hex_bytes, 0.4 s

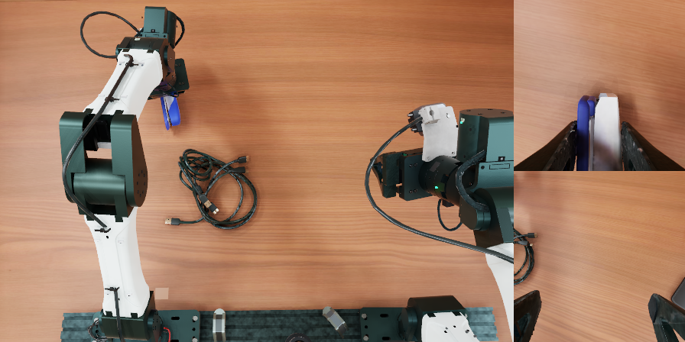R 213 660 239, -30 79 53, 95 20 24, 81. L -222 854 486, -15 94 29, 97 9 23, 29. Camera 888, -2 95 32, 100 2 0

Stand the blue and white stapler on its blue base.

87576B8799708A38B52B373B9EB63168C81D657FFF
